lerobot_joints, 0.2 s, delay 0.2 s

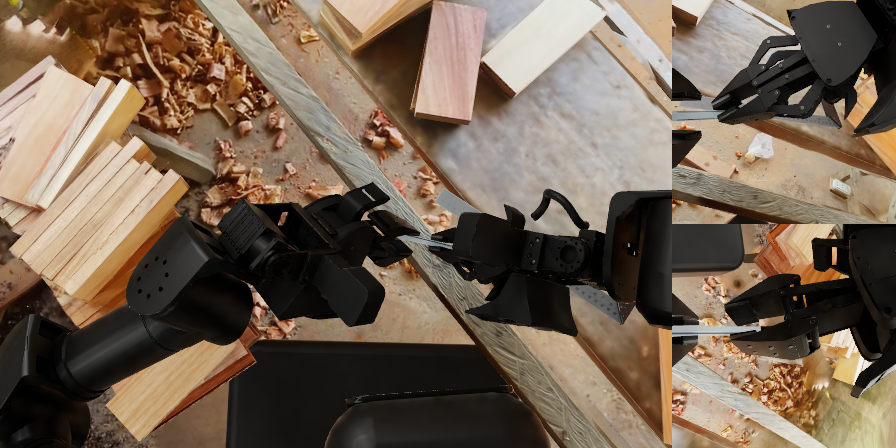R joints 94 -102 -89 -151 -83 47 -4, 297 -98 103, 30 58 -76, 94 -33 12, 6. L joints -29 43 -47 -139 -7 26 -63, 310 -46 114, 3 -79 -62, -70 43 -57, 23. Camera 169 54 991, 19 -2 -98, -11 -99 0
{"right_j1.pos": 94.0, "right_j2.pos": -102.5, "right_j3.pos": -88.9, "right_j4.pos": -150.9, "right_j5.pos": -82.5, "right_j6.pos": 47.4, "right_j7.pos": -3.9, "right_grip.pos": 6, "left_j1.pos": -28.8, "left_j2.pos": 42.5, "left_j3.pos": -47.4, "left_j4.pos": -138.9, "left_j5.pos": -7.0, "left_j6.pos": 25.6, "left_j7.pos": -62.8, "left_grip.pos": 22}

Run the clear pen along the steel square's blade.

{"right_j1.pos": 94.0, "right_j2.pos": -102.5, "right_j3.pos": -88.9, "right_j4.pos": -150.9, "right_j5.pos": -82.5, "right_j6.pos": 47.4, "right_j7.pos": -3.9, "right_grip.pos": 0, "left_j1.pos": -28.7, "left_j2.pos": 41.7, "left_j3.pos": -48.3, "left_j4.pos": -138.0, "left_j5.pos": -7.7, "left_j6.pos": 25.4, "left_j7.pos": -62.1, "left_grip.pos": 0}
